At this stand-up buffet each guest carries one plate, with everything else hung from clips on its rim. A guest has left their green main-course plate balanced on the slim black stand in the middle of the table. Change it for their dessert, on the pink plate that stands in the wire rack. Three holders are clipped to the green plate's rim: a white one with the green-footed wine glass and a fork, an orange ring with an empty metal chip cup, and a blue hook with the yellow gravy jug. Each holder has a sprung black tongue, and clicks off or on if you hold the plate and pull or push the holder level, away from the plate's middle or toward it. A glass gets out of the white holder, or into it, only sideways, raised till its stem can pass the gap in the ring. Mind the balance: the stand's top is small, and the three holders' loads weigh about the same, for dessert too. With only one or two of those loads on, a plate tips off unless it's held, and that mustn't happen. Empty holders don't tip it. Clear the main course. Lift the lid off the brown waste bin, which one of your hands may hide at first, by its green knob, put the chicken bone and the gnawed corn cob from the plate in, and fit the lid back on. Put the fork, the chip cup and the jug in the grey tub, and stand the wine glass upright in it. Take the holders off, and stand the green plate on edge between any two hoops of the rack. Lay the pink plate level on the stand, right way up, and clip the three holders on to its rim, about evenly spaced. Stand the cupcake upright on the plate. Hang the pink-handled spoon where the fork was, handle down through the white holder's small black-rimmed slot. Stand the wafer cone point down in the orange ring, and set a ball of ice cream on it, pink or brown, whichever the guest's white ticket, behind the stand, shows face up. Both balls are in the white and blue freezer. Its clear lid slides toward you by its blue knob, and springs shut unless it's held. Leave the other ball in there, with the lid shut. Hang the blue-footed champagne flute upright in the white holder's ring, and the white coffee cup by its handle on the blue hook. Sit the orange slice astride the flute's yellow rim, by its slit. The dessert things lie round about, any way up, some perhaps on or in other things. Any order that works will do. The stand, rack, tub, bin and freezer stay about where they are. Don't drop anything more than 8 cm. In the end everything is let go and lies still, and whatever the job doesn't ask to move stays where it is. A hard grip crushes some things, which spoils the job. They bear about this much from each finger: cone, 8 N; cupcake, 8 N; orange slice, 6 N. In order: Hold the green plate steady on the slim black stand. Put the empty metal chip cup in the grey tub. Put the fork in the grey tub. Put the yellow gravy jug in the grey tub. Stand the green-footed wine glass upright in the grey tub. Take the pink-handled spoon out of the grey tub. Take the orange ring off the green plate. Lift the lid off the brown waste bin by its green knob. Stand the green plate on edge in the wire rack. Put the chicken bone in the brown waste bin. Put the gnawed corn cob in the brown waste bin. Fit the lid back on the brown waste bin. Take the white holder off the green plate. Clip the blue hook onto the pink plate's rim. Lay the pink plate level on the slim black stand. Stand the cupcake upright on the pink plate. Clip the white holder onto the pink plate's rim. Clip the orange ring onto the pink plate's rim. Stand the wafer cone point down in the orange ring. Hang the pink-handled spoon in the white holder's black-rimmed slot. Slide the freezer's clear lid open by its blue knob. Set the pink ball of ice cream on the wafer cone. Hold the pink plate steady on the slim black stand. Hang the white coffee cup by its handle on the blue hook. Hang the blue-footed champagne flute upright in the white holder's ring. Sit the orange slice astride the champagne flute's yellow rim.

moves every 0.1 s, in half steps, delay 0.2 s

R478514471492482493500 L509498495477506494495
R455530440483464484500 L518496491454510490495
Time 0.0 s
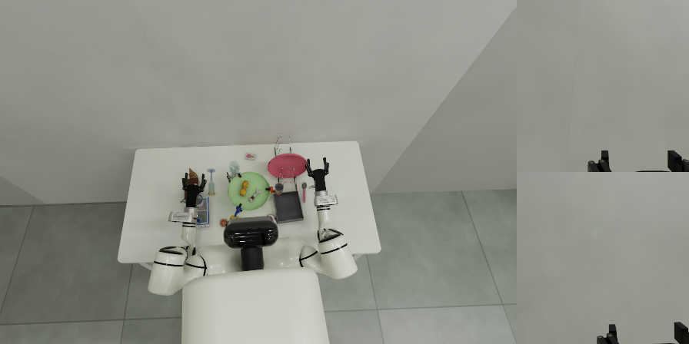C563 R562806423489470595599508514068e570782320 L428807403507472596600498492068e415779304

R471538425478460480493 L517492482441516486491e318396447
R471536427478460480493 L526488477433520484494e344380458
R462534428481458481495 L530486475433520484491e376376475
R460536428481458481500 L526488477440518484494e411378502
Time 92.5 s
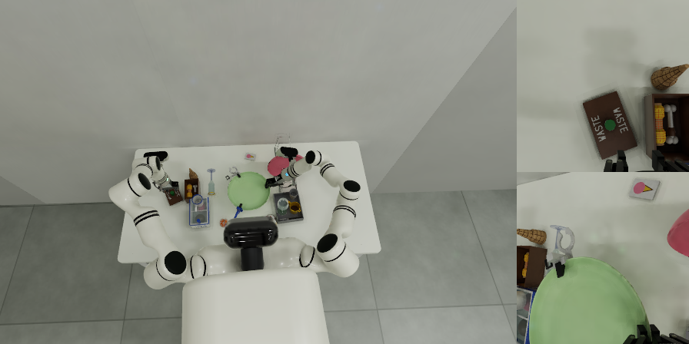C563 R507834401443582502580555523005e576748355 L394828392498599514599500512033e406711342

L505500497
L504500498
hold
hold
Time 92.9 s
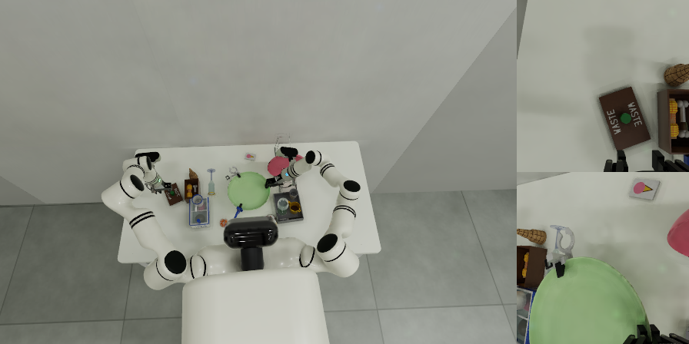C563 R507834401443582502580555523005e576748355 L392827391498599514599500513033e403710340

L503528510507502501500
L501554520516502501500
L499570516516500501500
L496570518517500502500
L500568521518502504500
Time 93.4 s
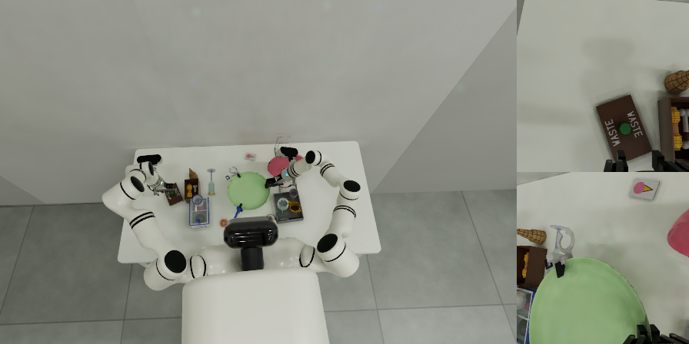C563 R507834401443582502580555523005e576748355 L392835395497597523599500513033e402715340

L500568518517502502500
L502542508509500500500
L499516498
L496514509
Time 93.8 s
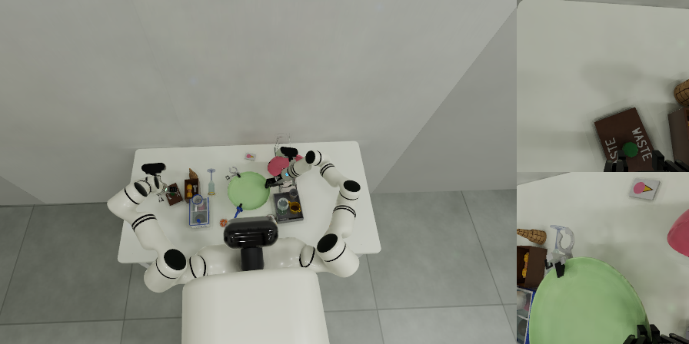C563 R507834401443582502580555523005e576748355 L392847398496594533599500512033e401725340

L497530511
L501538506
L503536505
L501530506
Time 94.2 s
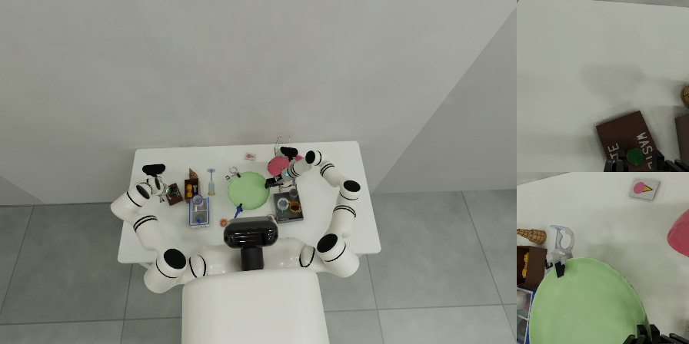C563 R507834401443582502580555523005e576748355 L391851401496594534599500512033e402730340

L502526504
L502516499
L501508497
L499502498500500500467
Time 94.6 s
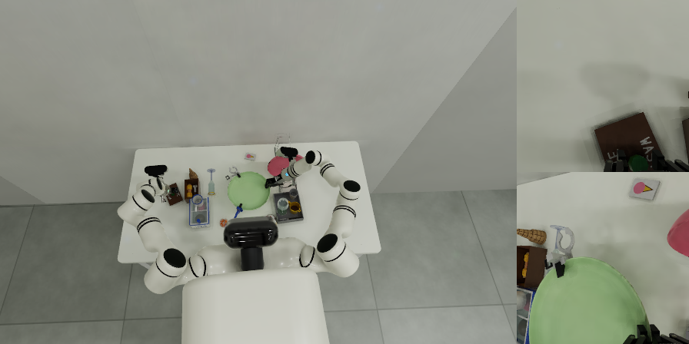C563 R507834401443582502580555523005e576748355 L391855402496594534599500512033e403736340

L501502497500500500467
L499502498500500500481
L499502498500500500482
L499502498500500500482
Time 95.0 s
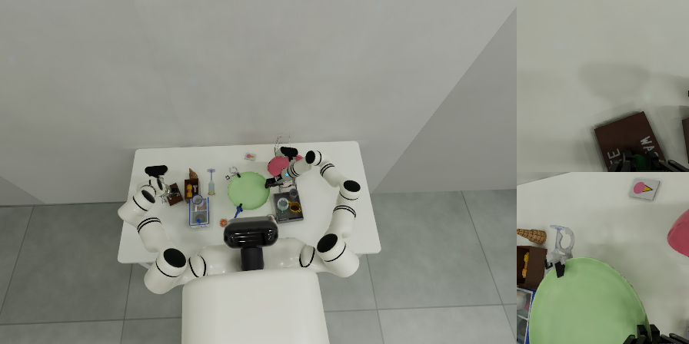C563 R507834401443582502580555523005e576748355 L391856403496594534599500512019e403736340

L499502498500500500482
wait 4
L500484500498502501490
L499464503
L501442522498512501490
L500434534496520502490
L519434535501518497490
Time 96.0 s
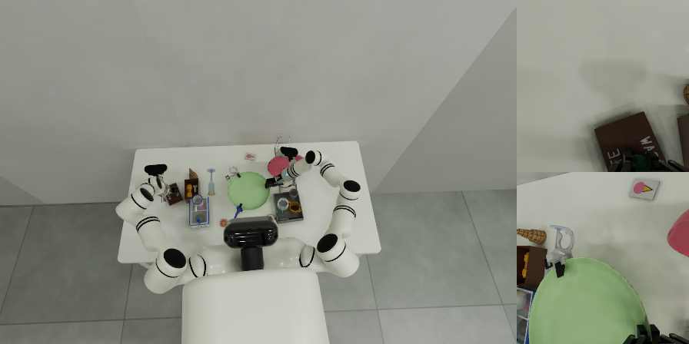C563 R507834401443582502580555523005e576748355 L392850403497595532600500508019e403732340

L536438529503518494490
L563456512504520491490
L583468503509518491490
L600496488504524500490
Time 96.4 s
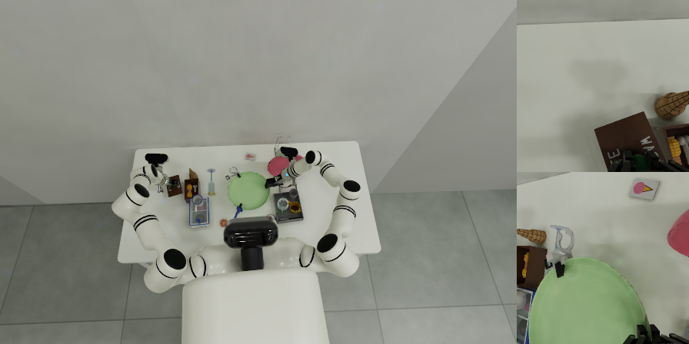C563 R507834401443582502580555523005e576748355 L399839408505594533600497494019e403725341

L599516486502530512490
L563514491500522509490
L523502501499510503490
L495496507
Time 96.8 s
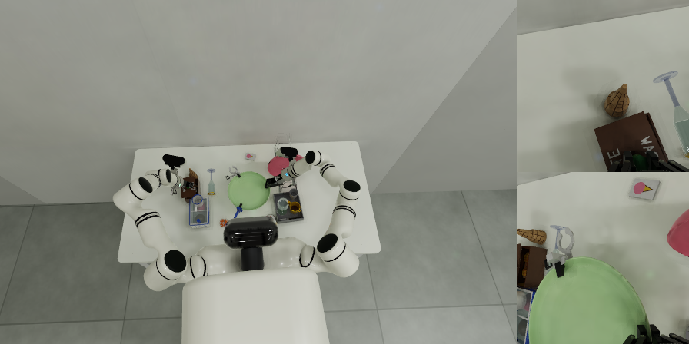C563 R507834401443582502580555523005e576748355 L417841404509594532597499477019e406720343

hold
hold
hold
hold
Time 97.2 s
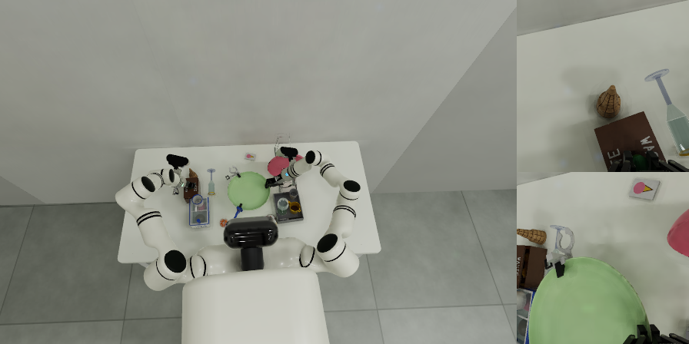C563 R507834401443582502580555523005e576748355 L417840405508594533597500477019e408720344

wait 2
L500504500
L500510500
L500514500
L499512498
L499512498
L498514501
L500510500
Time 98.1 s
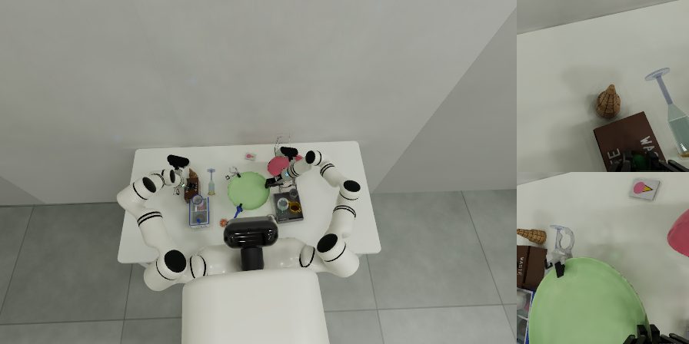C563 R507834401443582502580555523005e576748355 L417842405508594533597500477019e408722344

L499504498
hold
hold
hold
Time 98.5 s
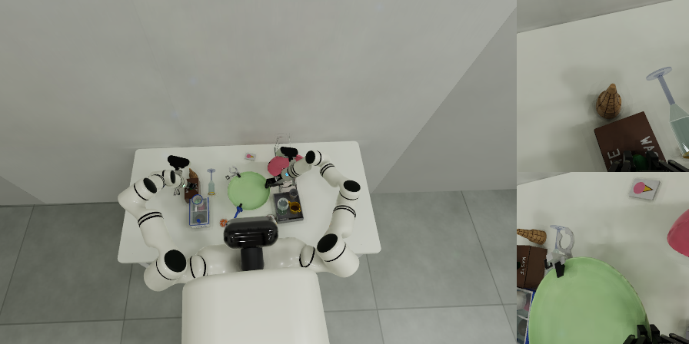C563 R507834401443582502580555523005e576748355 L417844405508594533597500477019e408723344

hold
L499502498500500500514
L499502498500500500510
L500500500502500499507
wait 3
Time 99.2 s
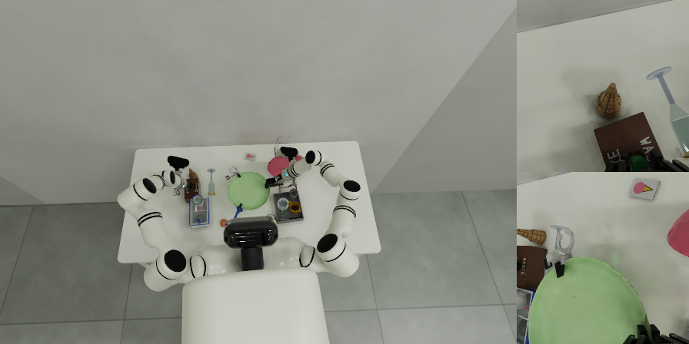C563 R507834401443582502580555523005e576748355 L417844405508594533597500477028e407722344

L499484494
L497466486
L494452489
L496450493
L503462496503504501500
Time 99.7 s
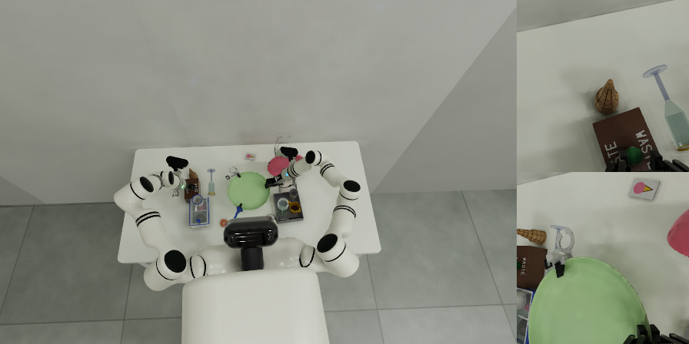C563 R507834401443582502580555523005e576748355 L417838402509594533597499477028e406718343

L508472498503506501500
L521476500504512498500
L528476506505516497500
L554466508510528493500
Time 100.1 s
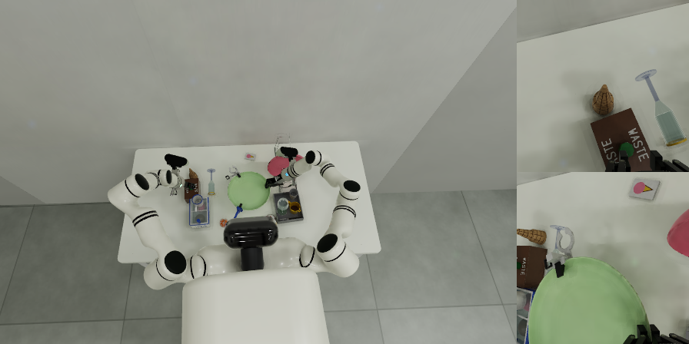C563 R507834401443582502580555523005e576748355 L419832402510593534596500471028e405711341

L579456508512540489500
L587448510514542488500
L584450510515542490500
L586450509514544488500
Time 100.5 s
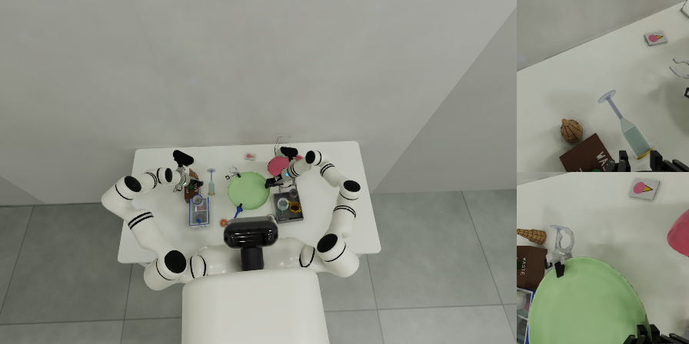C563 R507834401443582502580555523005e576748355 L434823404526589537585498447028e400711338

L586450509512544489500
L583452511512542489500
L588452508512544489500
L551474502507524492500
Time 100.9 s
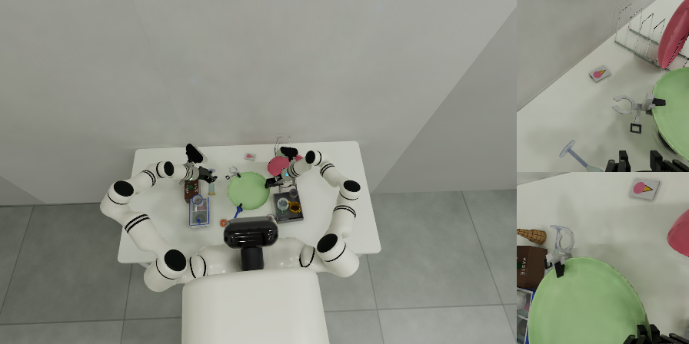C563 R507834401443582502580555523005e576748355 L452812406544583535561500421028e397714336

L517494498
L498504496
hold
hold
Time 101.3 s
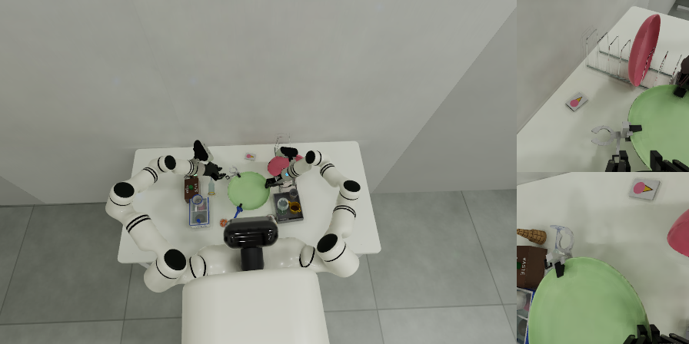C563 R507834401443582502580555523005e576748355 L458809406551580532553501415028e397718337

hold
L520520512506498490500
L540538524512496480500
L546552523510494477500
L547550525512494476500
L540540520505496484500
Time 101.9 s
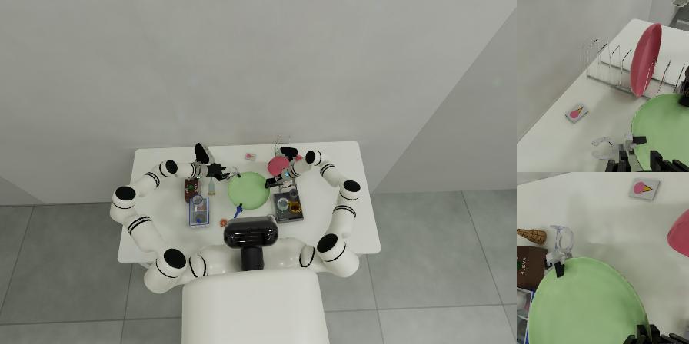C563 R507834401443582502580555523005e576748355 L464815411558572539554502416028e397728337

L531532511499498494500
L528520515
L525520514
L522518511
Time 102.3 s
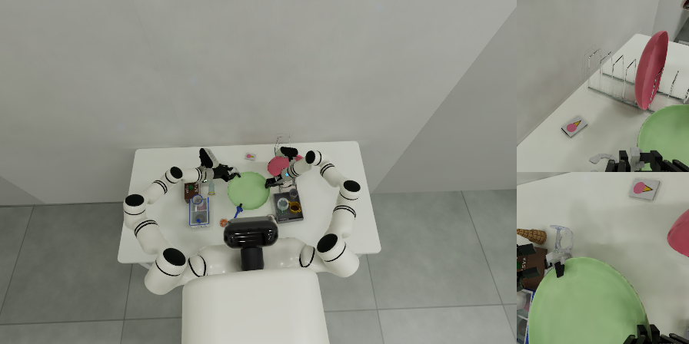C563 R507834401443582502580555523005e576748355 L471822414562567541555500417028e401740337

L520514508
L514506504
L506500503
L503498501500500500472
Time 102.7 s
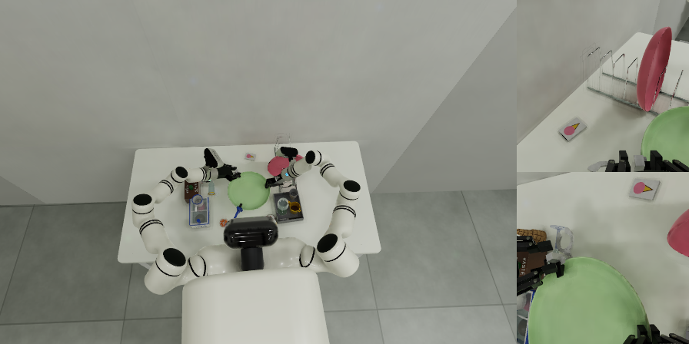C563 R507834401443582502580555523005e576748355 L474825416562567541555500417028e404743338

L503498501500500500472
L503498501500500500485
L501500502500500500491
L500500500500500500491
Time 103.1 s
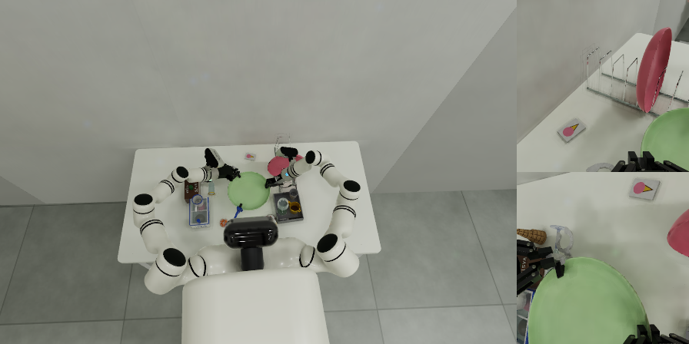C563 R507834401443582502580555523005e576748355 L474825416562567541555500417010e405743339

L500500500500500500491
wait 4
L492500511
L485500524
L480500531
